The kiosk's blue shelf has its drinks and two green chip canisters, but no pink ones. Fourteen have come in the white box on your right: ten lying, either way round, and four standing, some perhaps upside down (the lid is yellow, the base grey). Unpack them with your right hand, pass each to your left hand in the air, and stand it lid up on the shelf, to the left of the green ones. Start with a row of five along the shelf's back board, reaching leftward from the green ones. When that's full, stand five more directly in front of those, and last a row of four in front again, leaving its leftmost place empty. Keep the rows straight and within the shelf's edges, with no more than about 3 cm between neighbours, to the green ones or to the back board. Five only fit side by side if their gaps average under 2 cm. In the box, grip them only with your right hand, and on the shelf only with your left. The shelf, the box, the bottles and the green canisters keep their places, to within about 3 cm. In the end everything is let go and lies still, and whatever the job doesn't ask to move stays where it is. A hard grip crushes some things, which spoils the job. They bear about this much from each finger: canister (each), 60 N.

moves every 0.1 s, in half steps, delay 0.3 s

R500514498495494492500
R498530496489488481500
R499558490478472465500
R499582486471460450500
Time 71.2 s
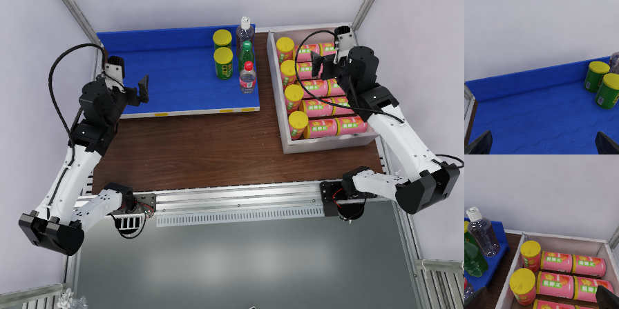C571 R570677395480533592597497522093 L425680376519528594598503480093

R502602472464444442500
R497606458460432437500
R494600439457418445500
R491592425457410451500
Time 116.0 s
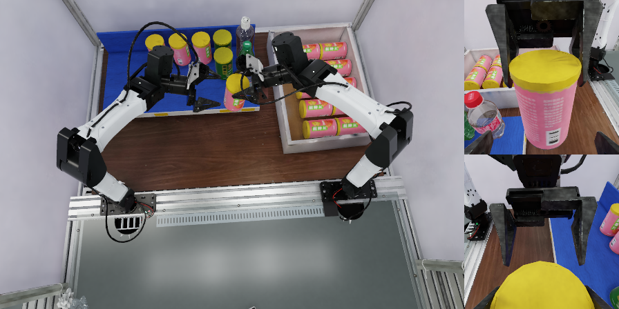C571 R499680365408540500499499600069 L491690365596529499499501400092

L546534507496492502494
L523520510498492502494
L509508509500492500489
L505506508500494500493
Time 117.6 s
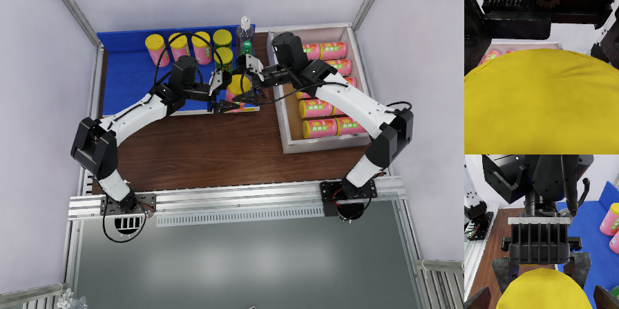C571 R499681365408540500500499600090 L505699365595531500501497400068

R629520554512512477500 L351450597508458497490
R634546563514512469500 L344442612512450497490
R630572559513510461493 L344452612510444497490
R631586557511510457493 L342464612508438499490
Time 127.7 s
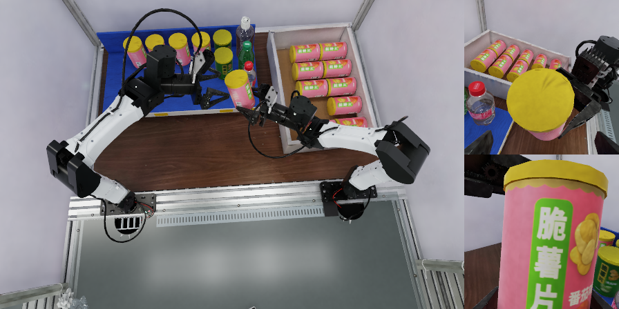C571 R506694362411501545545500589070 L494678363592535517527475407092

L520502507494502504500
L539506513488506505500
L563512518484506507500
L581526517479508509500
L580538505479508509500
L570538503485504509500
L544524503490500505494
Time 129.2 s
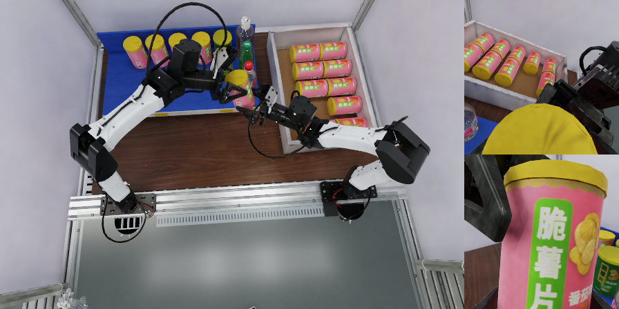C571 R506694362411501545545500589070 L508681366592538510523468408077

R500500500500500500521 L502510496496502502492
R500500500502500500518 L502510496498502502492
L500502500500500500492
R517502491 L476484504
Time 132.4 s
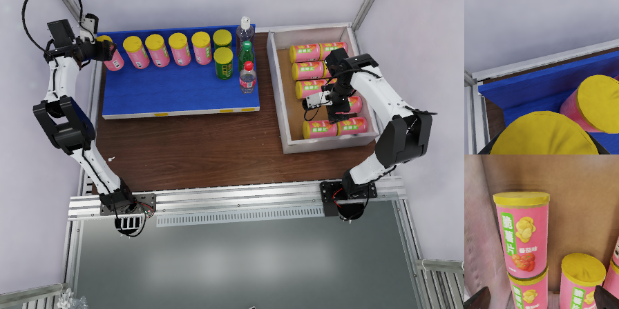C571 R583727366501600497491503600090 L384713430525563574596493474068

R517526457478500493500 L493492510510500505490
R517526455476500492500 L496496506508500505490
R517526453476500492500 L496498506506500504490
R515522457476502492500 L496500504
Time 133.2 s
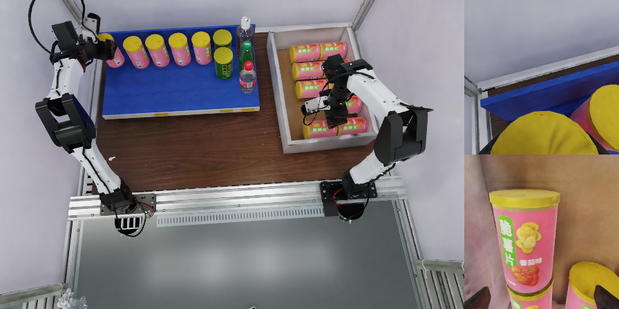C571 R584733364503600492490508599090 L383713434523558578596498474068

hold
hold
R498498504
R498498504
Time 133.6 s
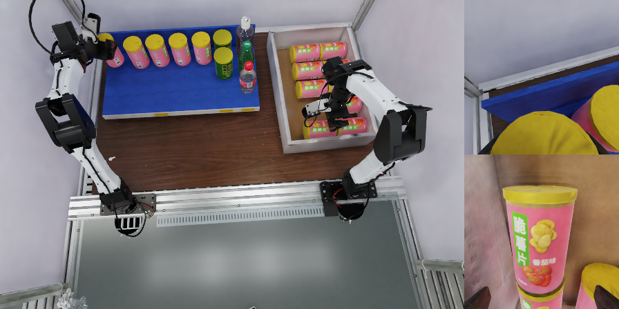C571 R585733361505599488491513599090 L383714434522558578596499473068

R498498504
R498498504
R498498504
R498498504
R498498504
R498498504
R498518498502502502495 L502510504
R498540494502504502495 L507522510
R501568488502506502500 L509532515
R501584488502506502500 L511540521
R498582498506506502500 L511544519
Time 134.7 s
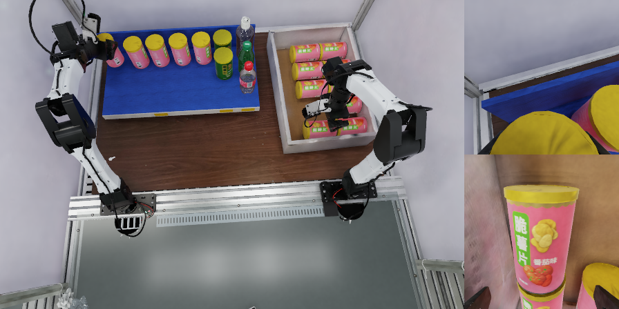C571 R585734361505599487491513599088 L383714434522558578596499473068

R496574506508506503500 L507542516
R493552510508506503500 L503532510
R496534506502506502500 L501522510
R496520502500504502492 L501514510
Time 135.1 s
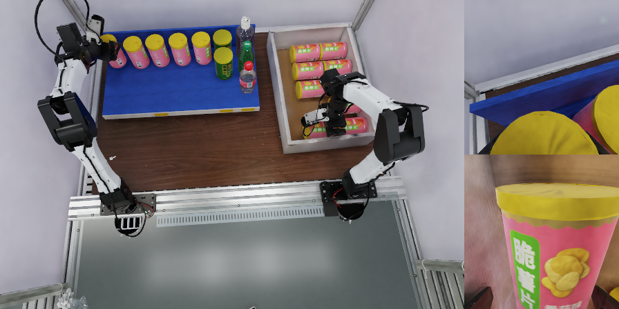C571 R586745358506599486491514599086 L385718435523558578596499473068

R498514498498504502492 L501512508
R496514496498504502490 L501512508
R496512496498504502495 L502514506
R496510496498502502484 L502514506
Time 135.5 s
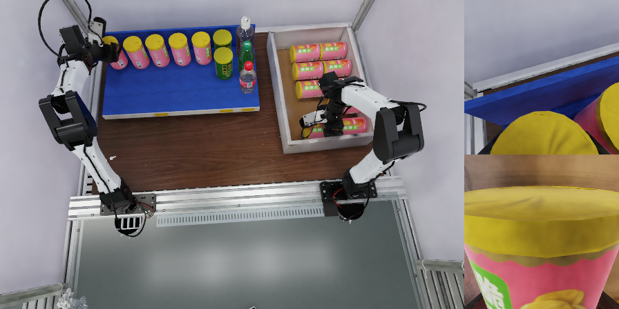C571 R586749359505599489492511599081 L385720436522558578596500473068

R496506498498502502487 L502514504
R498504498500502502491 L502510502500500498514
R498502498500502502494 L502502502500500498510
R496490500500500502494 L500498502500500498508
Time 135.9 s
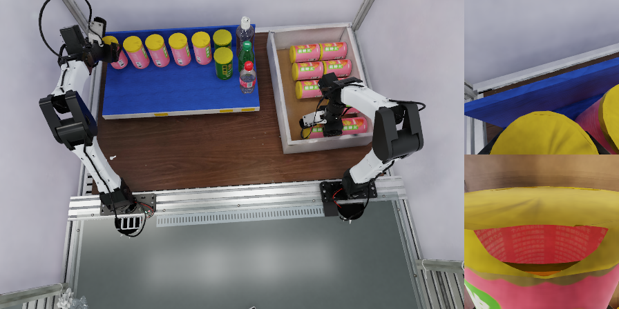C571 R586750359505599488493512599069 L385720436522558578596500473068

R496478502500500502494
R490454503502502504504 L497484484
R484430507505506508500 L492466467
R459406519515512517500 L484428437
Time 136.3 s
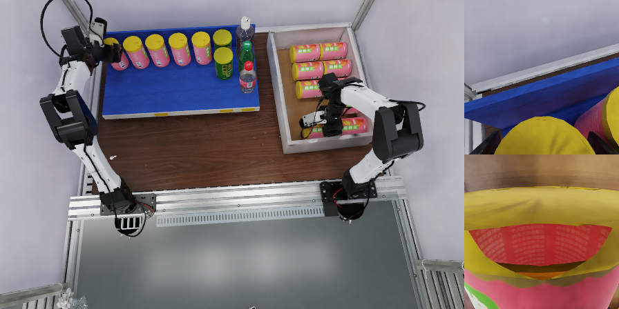C571 R586750359505599488493512599068 L385721437522557579596500473078

R440390532526518528500 L476392408
R417386539532522538500 L524360401504514496500
R403390540531524546500 L566348408510524495500
R395392541531524552500 L629384420511540491508
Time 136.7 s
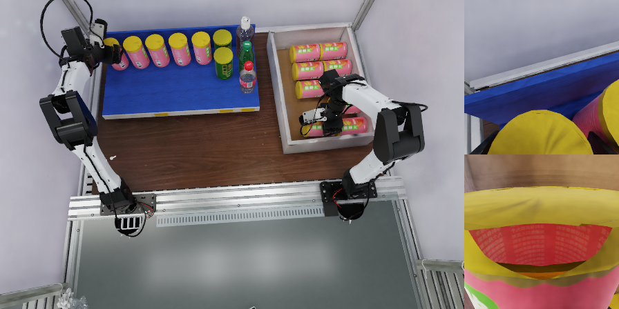C571 R584745360500600490497510599068 L385720434523559577596498473078

R389392543530524556500 L673428431505552488508
R385384545530522560500 L697460431501560486513
R379372548532520564500 L697466427501560486507
R377364546532516566500 L684458414505558486505
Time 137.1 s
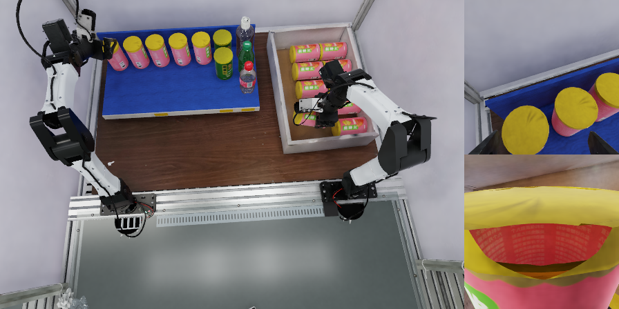C571 R572733363482598502507499600068 L392698424529552580594499467083

R377358542530512568500 L677442405509558487500
R376352532528508570500 L671436395511558485500
R376346528525504572500 L667436391511558483500
R372342520523500574500 L660444380509560483500
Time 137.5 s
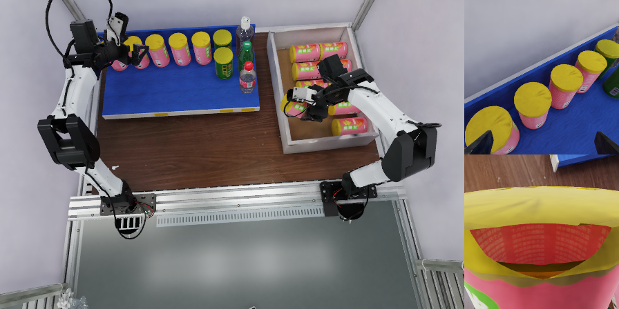C571 R558722367459590513519494598068 L422695416553549569581493442092

R371338512523496574500 L654444376509560483500
R366340503521492574500 L649446369509560483500
R360342497521488574500 L643446361509560481500
R354364493520486569500 L638450355507558480500
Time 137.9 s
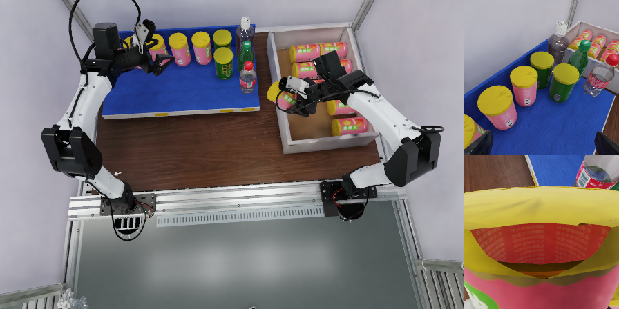C571 R545711368440578518524496597068 L445689404571543555564491424092

R350384488518486565500 L630452352505558480500
R360428491515488553500 L619458365505552482500
R376470494511492543500 L610462379503548484500
R410488502510498531500 L584474415503534488500
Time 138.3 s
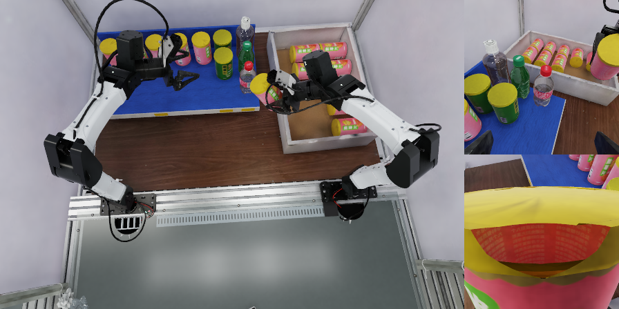C571 R525698366419557516520500598068 L472683383589535530535490407092

R433482508512502525500 L564484446501522492500
R459456515519504523500 L534490476500510494500
R473444518521506521500 L514496493498504496500
R483446517519504517500 L502496498
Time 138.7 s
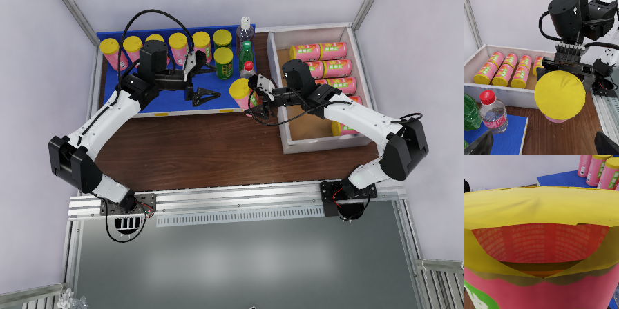C571 R509701362412546510514506599068 L490680366595529509513491401092

R487454515517504513500 L498498498
R489456511515502513500
R489458511515502513500
R489460509515502511500
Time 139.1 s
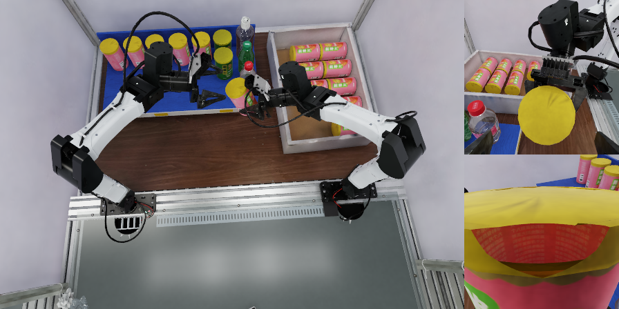C571 R506700363410542511515505599068 L493679364596527507510491401092

R491466507511502509500
R496472504510502507500
R498478504506500504500
R500480502
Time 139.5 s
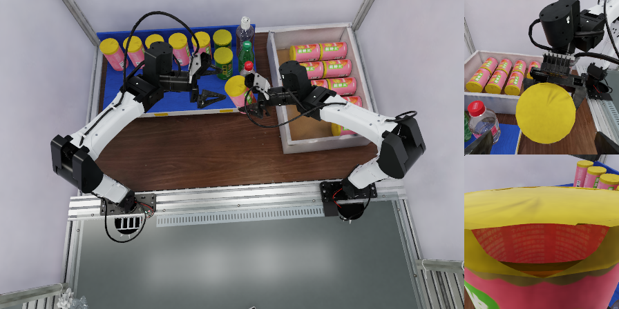C571 R505698364409539514516502599068 L493679364596527507510491401092

R500484500
R500484500
R500484500
R500486500
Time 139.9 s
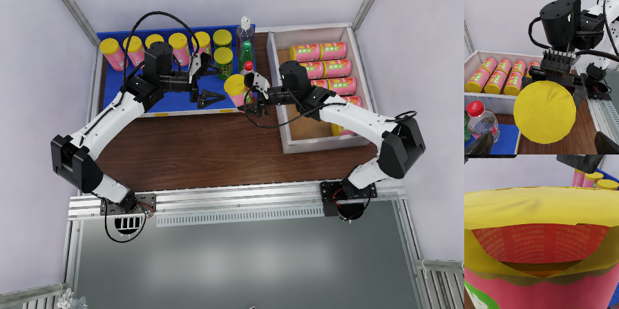C571 R505697364409538515516500599068 L493679364596527506509490401092

R502492498
hold
R502506498
R502508498
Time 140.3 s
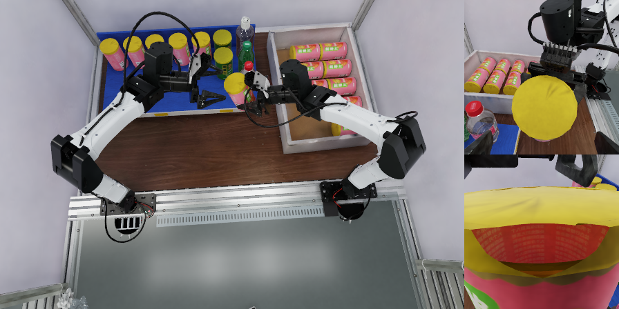C571 R504695364408536515516499599068 L493679364596527506509490401092

R502508498
R502506498
R502506500
R500506498
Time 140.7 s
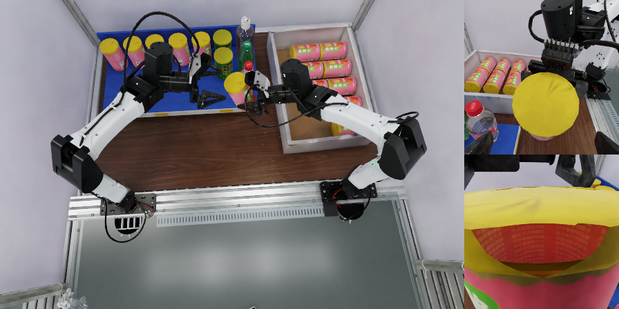C571 R504694364408536516516499599068 L493679364596527506509490401092

hold
hold
hold
L520504499502502502500
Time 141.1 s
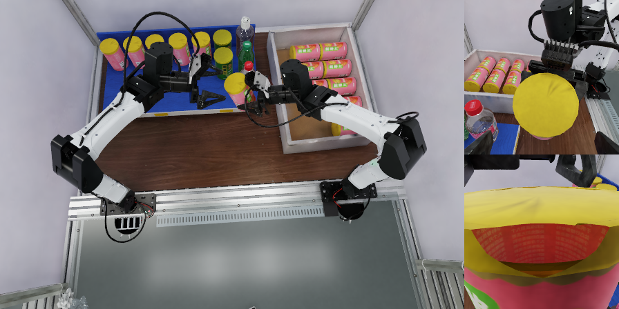C571 R505695364408537515516499599068 L493679363596527506509489401092

L540508499
L564516502502500504500
L586522506
L587516516
L579504523506494500500
L552486527508492497494
L532476526510492495494
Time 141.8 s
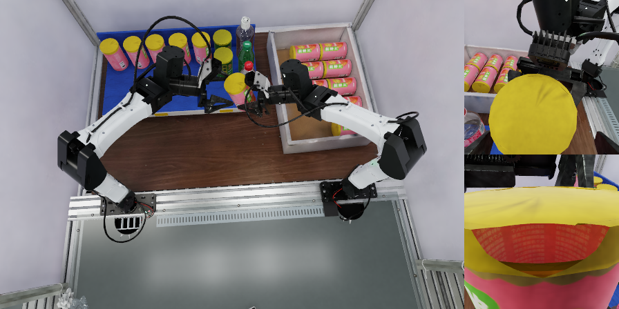C571 R505695364408537515516499599068 L500684361595531502506487401092

L519476521510492495489
L517476519508494495493
L517476517508494495489
L517476515508496495493
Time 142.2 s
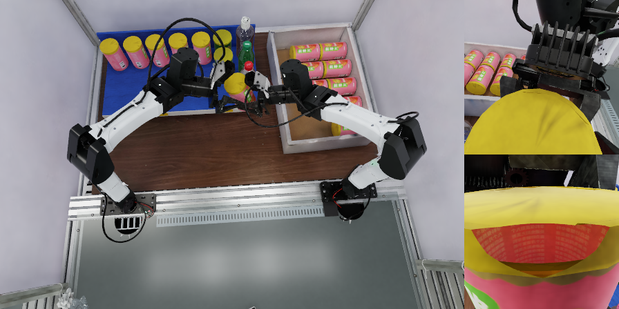C571 R505695364408537515516499599068 L507686362595532502507486401086

L515480513508496495482
L512490507506498496486
R500502502500502500523 L506498504502500498490
R500502504500502500523 L506498502502500498492
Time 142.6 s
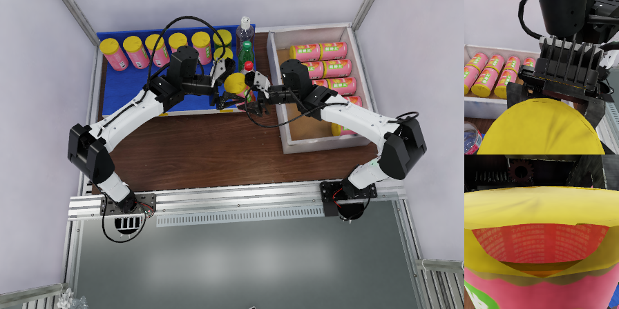C571 R505695364408537515515499599068 L507685363595531504508488401074

R500502504500502500518 L504498500502500498492
R502504502 L500494500502500498492
R524498502 L482486499
R548492503500504496500 L466486500
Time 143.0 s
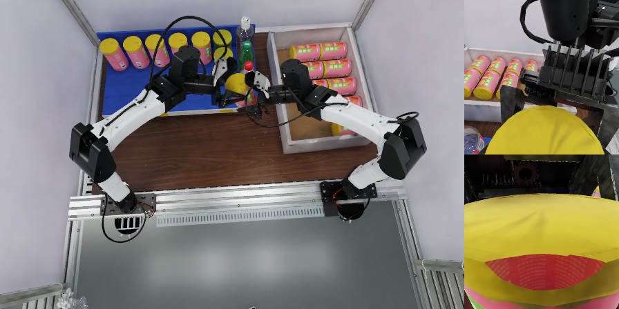C571 R504694364408536515515499599089 L509685364595531505509489401068

R590500528507510484500 L443490518500490504490
R625512550512516473500 L424492533498482506490
R649542576515520455500 L412504558495470512490
R655570586514522441500 L413522577495462518490
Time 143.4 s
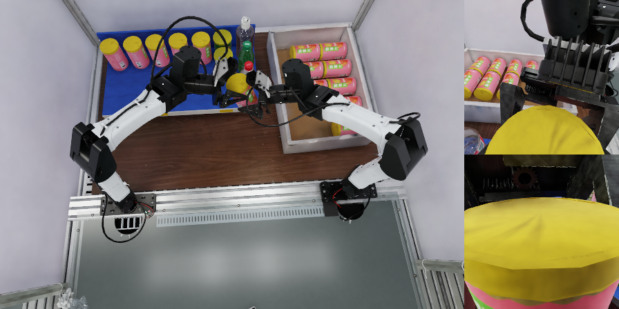C571 R507693365408536516517498599089 L509684364595530506509490401068

R659586584513518431493 L420542585491456521490
R663584581511516425493 L426552591488454523490
R672592565505510420492 L426554595490450523490
R683596552497506416500 L425556603488448523490
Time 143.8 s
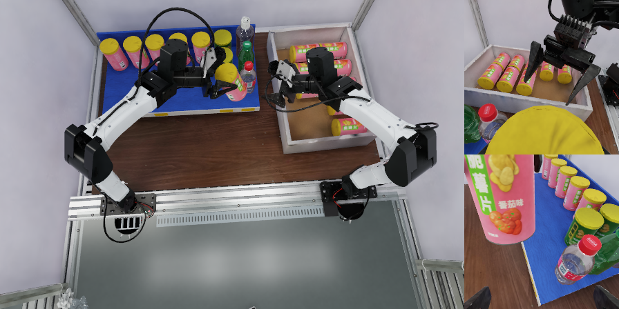C571 R528696378418548532528485595089 L500683374593532519523490403068

R691594528489500415500 L421562603488448523490
R696588513481494415500 L419564603488448523490
R697584487473486418500 L415566599488448523490
R700580469465480422500 L416566597489448521490
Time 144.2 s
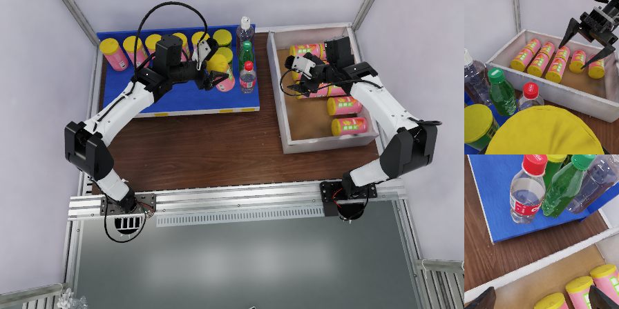C571 R552706391442570543530469590081 L492689387583541537544492411068

R698580445455474427500 L416570595491450521490
R695576428446468432500 L418574593491452519490
R672576419442464444500 L426578583493458518490
R650578416441464454500 L437576574495464514490
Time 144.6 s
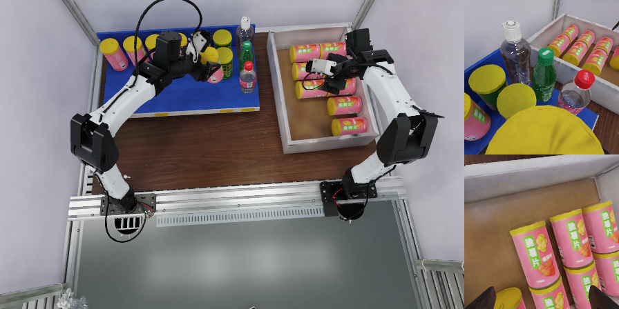C571 R580717395471588537518467593081 L483697401569550553564494423068

R601572428452470469500 L456558555497474510490
R564564444461476479500 L469538544502484504490
R529542456473482490500 L478516529504490502490
R513532459476488494500 L481500521504492500490
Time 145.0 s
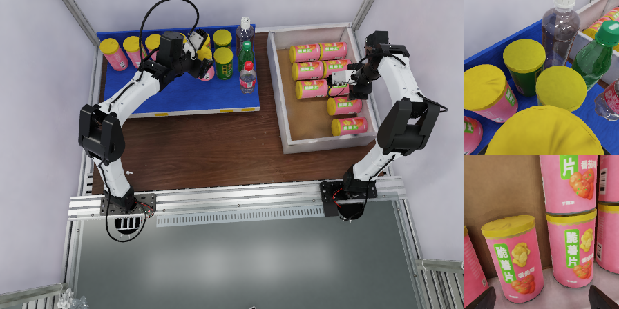C571 R606728389493598516501484599081 L475710412553558562577497436068

R509524460478494499500 L479494517504494498490
R506520462480498499500 L479496513502494500490
R504520462480500501500 L481498513
R504520462482500501500 L479498511
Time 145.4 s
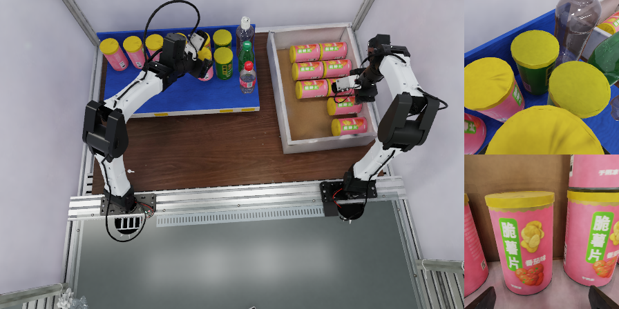C571 R611732388499599510492490599081 L474714415550559564579498439068

R504520464482500501500 L481498509
R502514468484500501500 L488500507
R499506480490500499500 L494500502
R499500490
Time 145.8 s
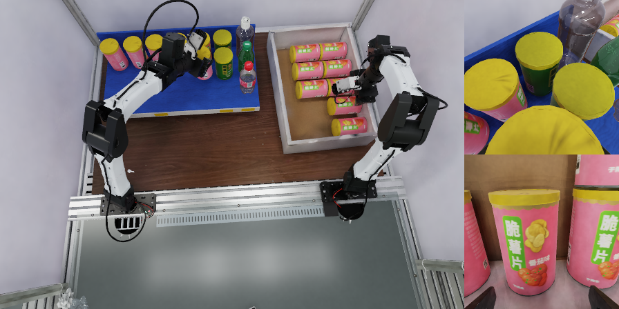C571 R612733386499600507491493599081 L473714416549558565580499440068

R498498496
hold
hold
R498498504
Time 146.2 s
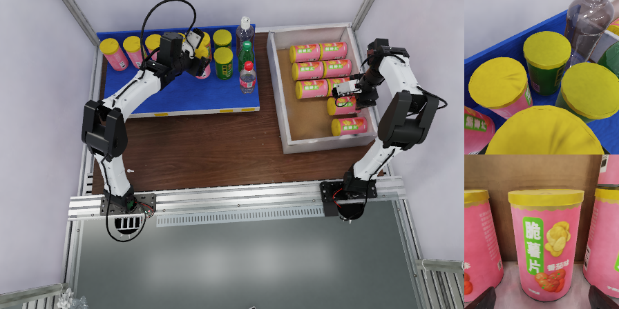C571 R612735383499600501491499600081 L471714417548558566581499441068

R498498504
R498496504
R500496504
R500496504
R500498502
R500498504
R498516506508500501500 L504514506
R497532508514500501500 L505530510
R495558510516500501500 L507542516
R497566520522500501500 L509554519
R496562530522500501500 L507558514
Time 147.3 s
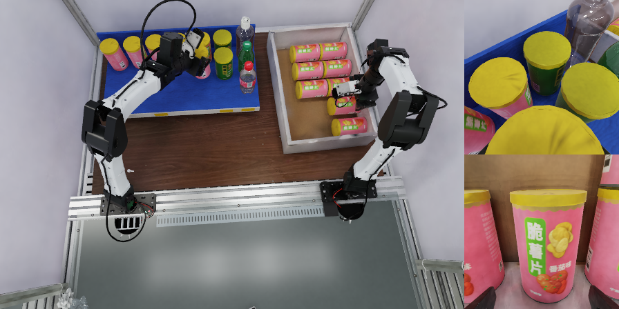C571 R612736382499600501491499600081 L472714417548558566581499441068

R497568518512500503500 L503552508
R495548512 L502542504
R497530514 L500536500
R497514516 L500534498
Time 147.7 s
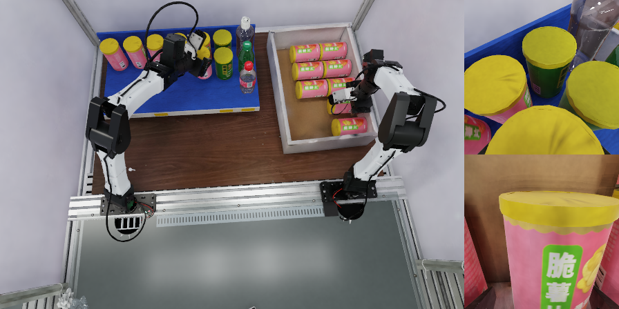C571 R612746383500600508491492599081 L473719420548557566581499441068

R495510512 L498534496
R495508510502500502493 L498534494
R495508508502500504493 L498534494
R496508506500500504483 L498534494
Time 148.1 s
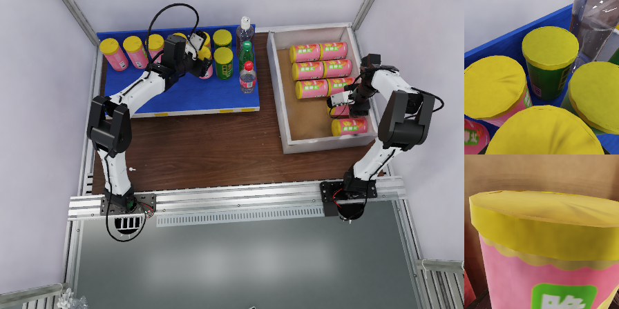C571 R612749383500600508491492599081 L473719420549556567581499441068

R496506504500500502486 L498530494
R496504504500500502491 L498520496498500500514
R498504504500500502492 L500506498500500500510
R498486502500500502492 L500496500502500498509
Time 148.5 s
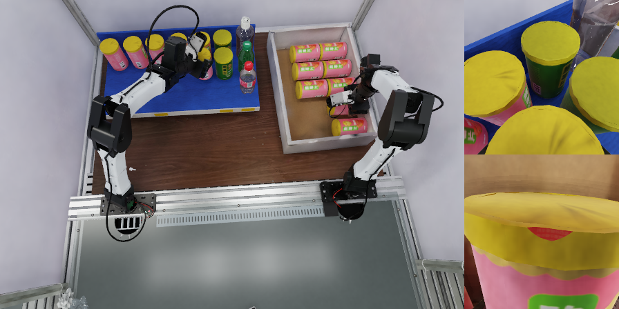C571 R612750383499600509491491599070 L473722420549557566581499441068

R496468502502500502492
R476438506507504509490 L493486490
R455408517515506513490 L485474479
R408382534528512528490 L473448458
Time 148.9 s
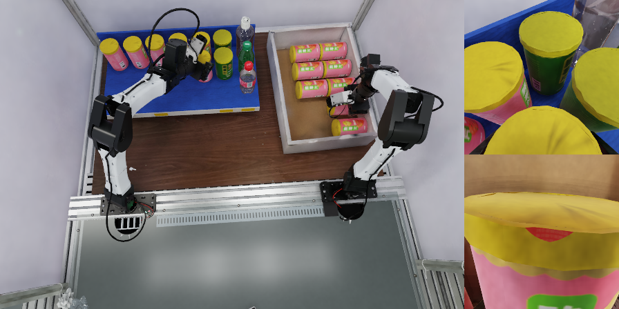C571 R612750383499600509491491599069 L473724420549557566581499441079

R366364551540516539490 L462414443
R334364553541518553490 L455378427502504498500
R320370550538518561490 L455360421502508496500
R317374538532518568490 L484382409500526494500
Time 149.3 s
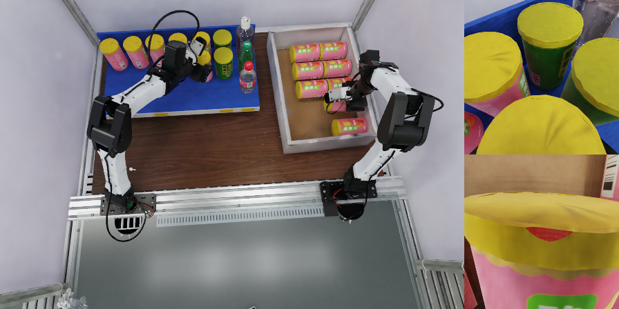C571 R605744386492599514494486599069 L472724417548559565581499441079

R315370534529516572490 L515414397497544492500
R314358522523510576490 L539446388495560492507
R313352510519506579490 L552460381495568490507
R314348492513500581490 L554456375499572488513
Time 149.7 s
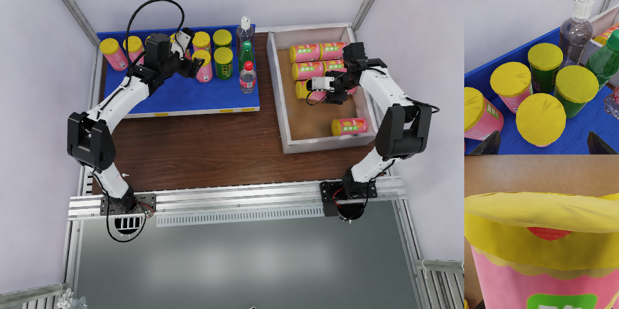C571 R579731389470592526505475597069 L467702409553552567579499439079

R315340478509496581490 L555444369505574484508
R318338458503488580490 L555434365509576481505
R323338442497484578490 L551432363511576479500
R329344423491478576490 L555434361511576479500
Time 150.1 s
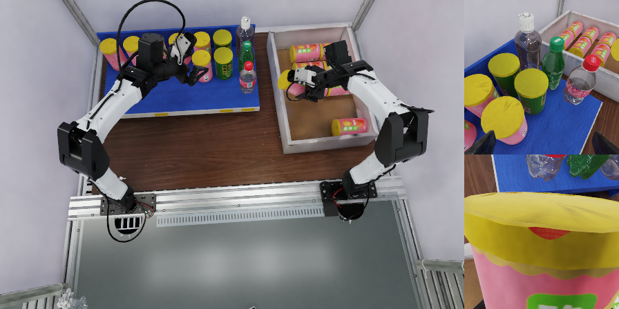C571 R557721388446580528514476596069 L472696397570549553563494422087

R333350411487474571490 L557438357512576477500
R348370406488472565490 L569450366509570481500
R362392409488474557490 L572460378509564481500
R396424435493482544490 L566472412509546487500
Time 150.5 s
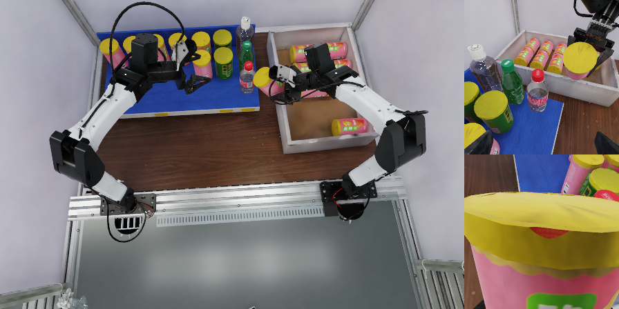C571 R528707378420558517513489599069 L479685381588537529533495406092

R421450459496490532490 L556480442507532490500
R455462487503496522490 L534490466504520494500
R474468500505500516490 L521496481502514496500
R488468503507500512490 L513496487502510498500
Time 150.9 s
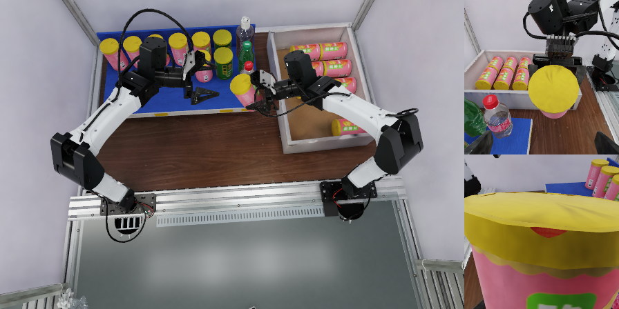C571 R509698365409541501501500600069 L489680367596529506507498400092

R492464501509500513490 L509494487502508498500
R492466499509500511490 L509494485500508498500
R494468500509500511490 L509494485500508498500
R494470498509498509490 L507494486500508500500
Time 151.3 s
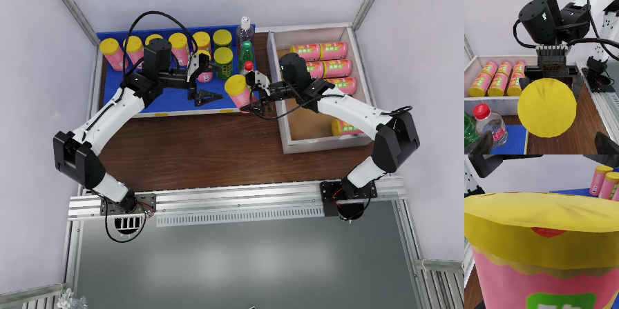C571 R505698364407537500501503600069 L492680366596527503504499400092

R496476498508498507490 L505496488500506500500
R500480496506500504490 L502496494
R502484496
R502486496
